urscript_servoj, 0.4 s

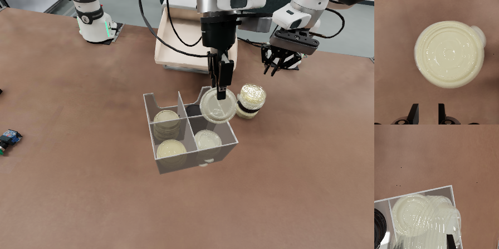R joints 52 39 -6 -72 -6 136 -50, 583 86 247, 36 21 -91, 90 17 40, 46. L joints -10 -14 -24 -149 -8 136 -13, 357 297 174, 0 -2 -100, -22 -97 2, 24. Camera 932 5 567, -59 2 -81, -9 99 9
servoj([0.9079, 0.6816, -0.1008, -1.2622, -0.1087, 2.3650, -0.8686]) # right
rq_move(124) # right
servoj([-0.1830, -0.2522, -0.4153, -2.6039, -0.1451, 2.3772, -0.2351]) # left
rq_move(185) # left

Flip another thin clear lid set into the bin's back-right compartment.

servoj([0.9199, 0.7347, -0.1212, -1.1840, -0.1802, 2.3084, -0.9695]) # right
rq_move(235) # right
servoj([-0.1756, -0.2182, -0.4149, -2.5795, -0.1011, 2.3723, -0.2446]) # left
rq_move(187) # left
